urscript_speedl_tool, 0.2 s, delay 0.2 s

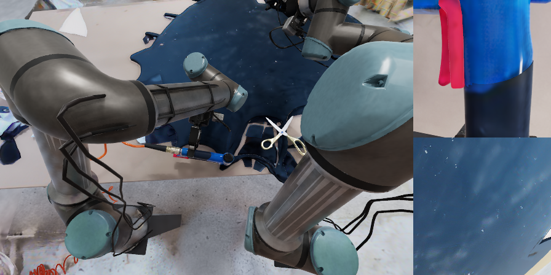R 239 457 696, -27 65 71, -82 -54 19, 88. L -86 612 196, -21 24 -95, 4 -97 -25, 48. Camera 741, -5 92 39, 100 5 0

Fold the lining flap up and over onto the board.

speedl(in_tool([0.000, 0.000, 0.000, 0.00, 0.00, 0.00]), a=5) # right
rq_move(0) # right
speedl(in_tool([-0.007, 0.039, -0.036, 0.25, 0.01, 0.00]), a=5) # left
rq_move(232) # left
